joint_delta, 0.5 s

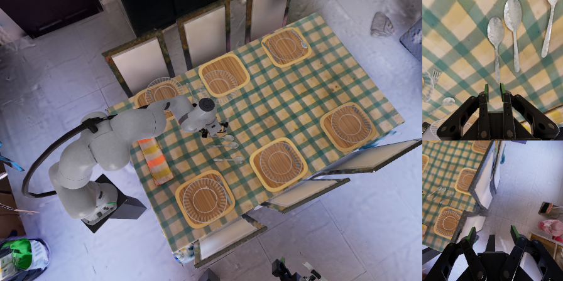R joints -2 -62 -8 -159 -3 125 -7, 354 -440 401, 48 1 -88, 2 -100 -1, 88. L joints -13 33 -2 -105 3 138 41, 620 220 53, -1 2 -100, -84 -54 0, 33. Camera 282 -116 1412, 22 19 -96, 67 -75 0

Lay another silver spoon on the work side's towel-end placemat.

L487517503492484528454501
